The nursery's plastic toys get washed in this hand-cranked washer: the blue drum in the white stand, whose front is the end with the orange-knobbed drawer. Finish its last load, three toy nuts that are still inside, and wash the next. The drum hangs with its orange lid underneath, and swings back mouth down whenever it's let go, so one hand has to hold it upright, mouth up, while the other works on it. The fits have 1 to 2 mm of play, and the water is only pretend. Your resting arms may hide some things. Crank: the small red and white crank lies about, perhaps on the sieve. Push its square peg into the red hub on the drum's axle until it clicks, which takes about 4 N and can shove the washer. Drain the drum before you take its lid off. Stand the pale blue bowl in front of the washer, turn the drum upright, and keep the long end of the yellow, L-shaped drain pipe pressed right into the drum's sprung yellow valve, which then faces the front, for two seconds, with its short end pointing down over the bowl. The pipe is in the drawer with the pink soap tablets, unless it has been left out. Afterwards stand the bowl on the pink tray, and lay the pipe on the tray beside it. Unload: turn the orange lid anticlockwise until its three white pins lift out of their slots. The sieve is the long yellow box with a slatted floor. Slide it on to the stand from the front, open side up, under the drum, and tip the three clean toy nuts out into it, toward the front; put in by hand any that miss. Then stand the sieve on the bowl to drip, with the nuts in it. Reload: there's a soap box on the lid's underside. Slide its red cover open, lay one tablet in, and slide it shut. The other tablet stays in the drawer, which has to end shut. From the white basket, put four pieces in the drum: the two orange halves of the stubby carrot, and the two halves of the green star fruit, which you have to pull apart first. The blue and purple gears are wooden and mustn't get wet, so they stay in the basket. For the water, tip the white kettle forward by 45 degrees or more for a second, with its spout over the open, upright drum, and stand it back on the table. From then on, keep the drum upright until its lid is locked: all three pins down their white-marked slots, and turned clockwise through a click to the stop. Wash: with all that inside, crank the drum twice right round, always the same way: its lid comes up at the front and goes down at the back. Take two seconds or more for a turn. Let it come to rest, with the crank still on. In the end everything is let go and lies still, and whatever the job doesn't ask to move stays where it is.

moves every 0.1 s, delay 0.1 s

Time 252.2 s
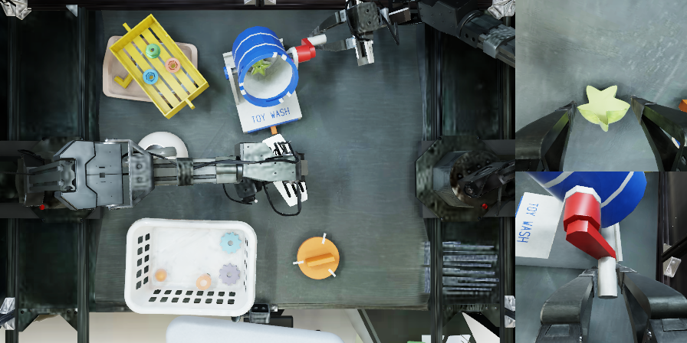C589 R533689321414549488474479594017 L521715252500600500461500592056

L499500499
R501501502 L499500498
L499500498
L499499499500500500460
L500499498500501500460
L500499499500500500460
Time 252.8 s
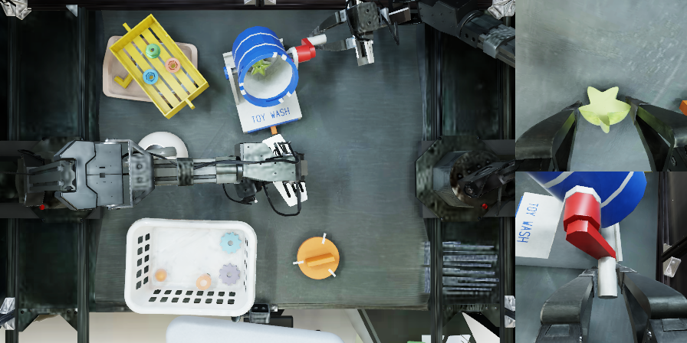C589 R533689321414549488475479594017 L520715252500600500461500592043

L499499499500500500460
L499500499500500500460
L499499499500500500460
hold
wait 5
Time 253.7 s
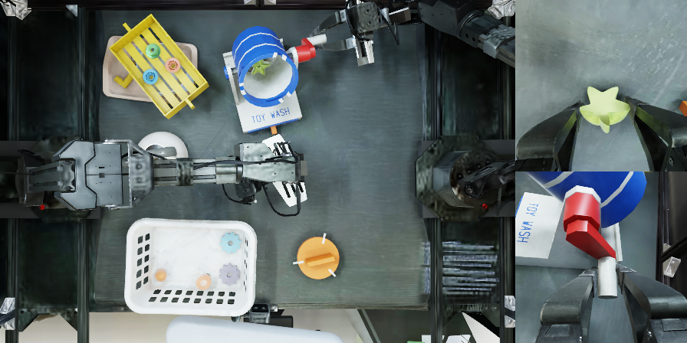C589 R533689321414549488475479594017 L520715252500600500461500592043

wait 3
L500491500
L500483501
L501462505505494498490
L503444511511487496490
L503434523518477494490
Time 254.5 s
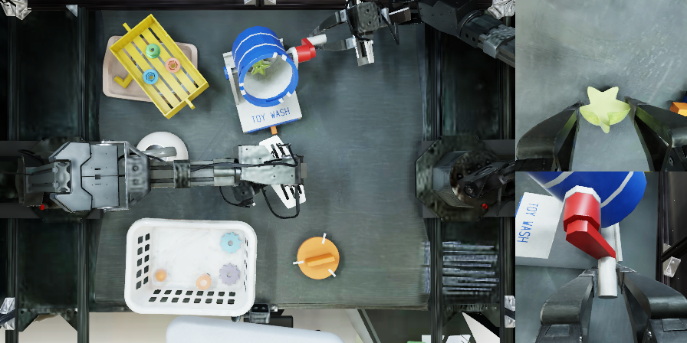C589 R533689321414549488475479594017 L518708253497600505455494589043

L501436529522471493490
R500502500 L498442534523468492490
L498445535524468490490
L498447534524468488490
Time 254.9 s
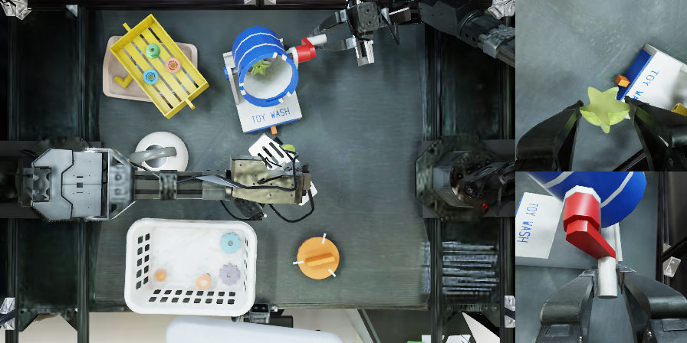C589 R533689321414549488475479594017 L516690262495595531425476561043

L499447533523468486490
L498449532523468484490
L498451531523468482490
L497455531521469481490
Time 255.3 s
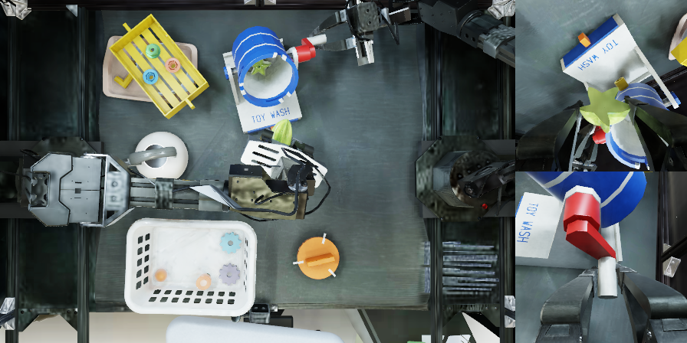C589 R533689321414549488475479594017 L514674272492584554404478519043

L497458530520470481490
L497471532518473484490
L496484534516476488490
L496503537511483493490
